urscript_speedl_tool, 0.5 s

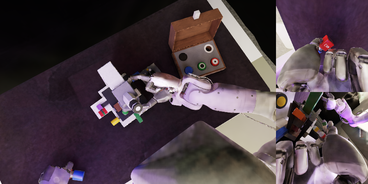R -3 787 151, -85 26 -46, 46 -7 -89, 88, tips -68 -43 199, -68 -145 199, -28 -76 100, -9 -79 93, 10 -87 83. L -289 901 -141, -26 97 3, 13 1 99, 34, tips -51 75 197, -50 119 198, -23 75 103, -3 77 97, 16 85 87. Camera 952, 0 98 20, 100 0 0

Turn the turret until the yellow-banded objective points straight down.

speedl(in_tool([-0.006, 0.008, 0.010, 0.00, 0.00, 0.00]), a=5) # right
rq_move(11) # right
set_thumb([0.000, 0.000, 0.000]) # right
set_index([0.000, 0.000, 0.000]) # right
set_middle([0.000, 0.000, 0.000]) # right
set_ring([0.000, 0.000, 0.000]) # right
set_little([0.000, 0.000, 0.000]) # right
speedl(in_tool([0.000, 0.000, 0.000, 0.00, 0.00, 0.00]), a=5) # left
rq_move(203) # left
set_thumb([0.000, 0.000, 0.000]) # left
set_index([0.000, 0.000, 0.000]) # left
set_middle([0.000, 0.000, 0.000]) # left
set_ring([0.000, 0.000, 0.000]) # left
set_little([0.000, 0.000, 0.000]) # left
